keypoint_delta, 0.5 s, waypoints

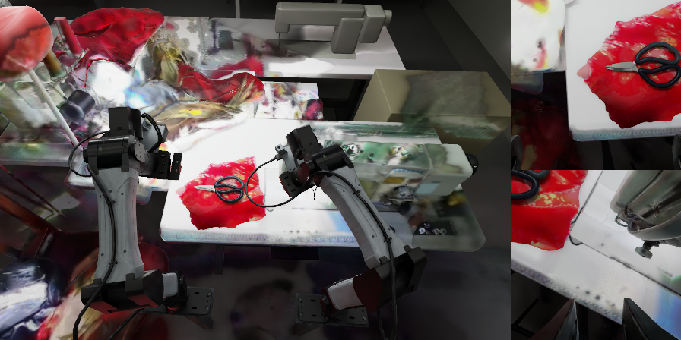R 119 682 419, -13 93 35, 88 -6 48, 31. L -242 602 419, 3 87 49, 100 1 -8, 98. Camera 917, 1 83 56, 100 -2 0

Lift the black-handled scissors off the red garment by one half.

R399549553510509466484506485
